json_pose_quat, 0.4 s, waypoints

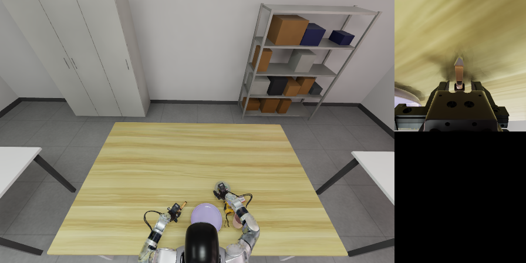R 412 -124 78, 67 40 -63, -50 86 1, 51. L 292 133 11, 54 -40 -74, 59 81 0, 31. Camera -99 28 1144, 71 -1 -71, 1 -100 2
{"right": {"position": [0.412, -0.124, 0.078], "rotation": [0.416, -0.231, 0.871, 0.118], "gripper": 0.051}, "left": {"position": [0.292, 0.133, 0.011], "rotation": [0.342, 0.291, 0.886, -0.113], "gripper": 0.031}}

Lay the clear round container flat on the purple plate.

{"right": {"position": [0.421, -0.121, 0.047], "rotation": [0.418, -0.231, 0.870, 0.118]}, "left": {"position": [0.277, 0.144, 0.093], "rotation": [0.404, 0.291, 0.856, -0.140], "gripper": 0.032}}
